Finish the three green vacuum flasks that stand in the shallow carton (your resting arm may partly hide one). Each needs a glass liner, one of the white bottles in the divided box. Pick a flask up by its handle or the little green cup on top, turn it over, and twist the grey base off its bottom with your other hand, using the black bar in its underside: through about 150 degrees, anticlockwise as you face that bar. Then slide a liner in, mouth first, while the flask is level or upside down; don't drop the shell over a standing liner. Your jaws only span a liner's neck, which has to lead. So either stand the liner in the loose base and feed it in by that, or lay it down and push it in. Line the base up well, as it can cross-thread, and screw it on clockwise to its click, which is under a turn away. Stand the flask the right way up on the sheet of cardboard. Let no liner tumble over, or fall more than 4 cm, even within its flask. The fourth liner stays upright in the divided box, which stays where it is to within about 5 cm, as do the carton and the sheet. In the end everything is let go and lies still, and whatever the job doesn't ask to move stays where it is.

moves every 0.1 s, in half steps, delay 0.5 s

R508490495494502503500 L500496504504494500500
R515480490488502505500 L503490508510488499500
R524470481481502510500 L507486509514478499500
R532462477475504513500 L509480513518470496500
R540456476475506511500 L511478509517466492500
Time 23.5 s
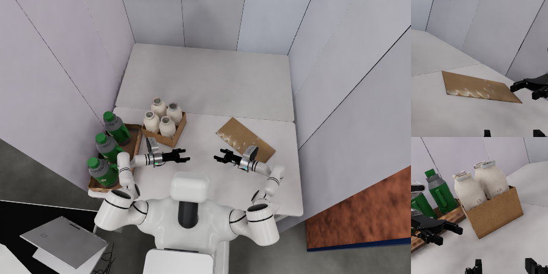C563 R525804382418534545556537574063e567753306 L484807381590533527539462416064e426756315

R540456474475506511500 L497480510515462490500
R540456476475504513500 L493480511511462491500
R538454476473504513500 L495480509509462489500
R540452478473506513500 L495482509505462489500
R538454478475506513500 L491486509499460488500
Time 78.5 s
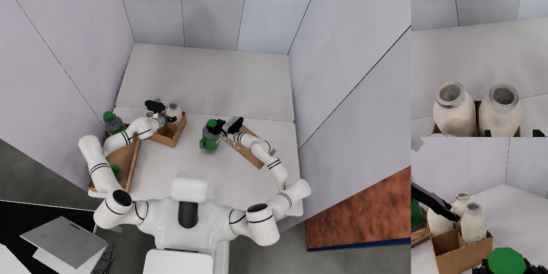C563 R516768409438548562571501570046e592733310 L459782428519573566596500472063e400711343

R541488544502508500490
R558488556504512500490
R530486535502506502490
R530486535502508502490
R539490544502510502490
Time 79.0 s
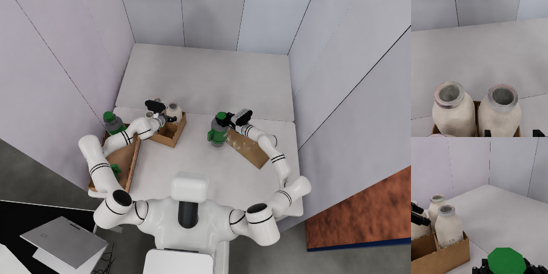C563 R527767419443548567576501564046e592731313 L459782428519573566596500471063e400711343

R547490552504510500490
R534496539502508502490
R521502530502508502490
R510514519
R501520512
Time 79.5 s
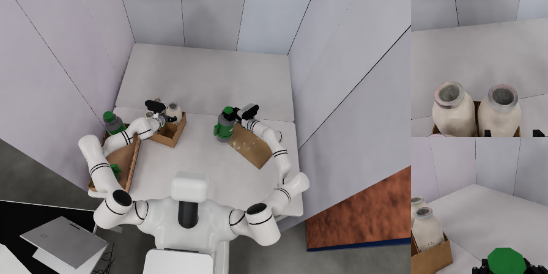C563 R538767429449549571581501558046e590729317 L459782428519573566596500471063e400711343

R497516506
R496510504
R496508500
R498508498
R500508498498500500518
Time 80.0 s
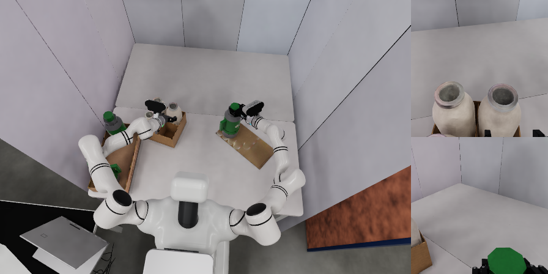C563 R546771436454549574585499553046e586729321 L459782428519573566596500471063e400711343

R500508498498500500518
R500506498498498500515
R500502498
hold
hold
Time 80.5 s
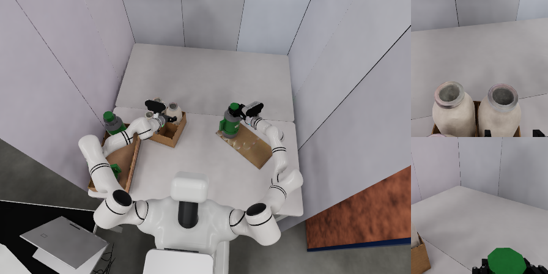C563 R546771437454547575585500552046e585730321 L459782428519573566596500471063e400711343

hold
hold
hold
R511496487
R517492474
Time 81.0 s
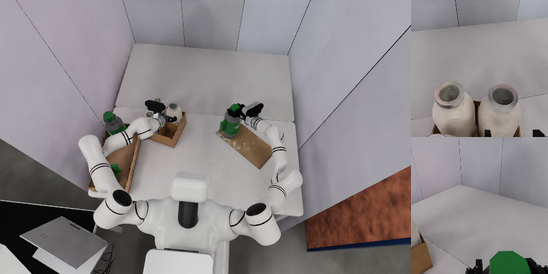C563 R545772437453547575585501553062e584730321 L459782428519573566596500471063e400711343

R528492463
R530494463
R529496467e521512466
R523496474e515510472
R516498478
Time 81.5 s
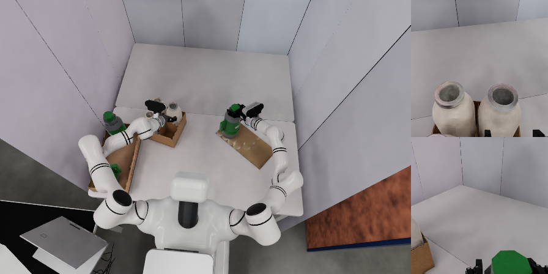C563 R546771435452547574585501553062e586731320 L459782428519573566596500471063e400711343

R514498482
R513498487
R511496489
R509494489
R511494489
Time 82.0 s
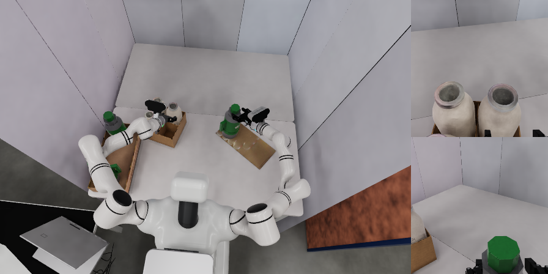C563 R551770428453547575585501553062e591732312 L459782428519573566596500471063e400711343

R511496489
R507496493
R504498498
hold
hold
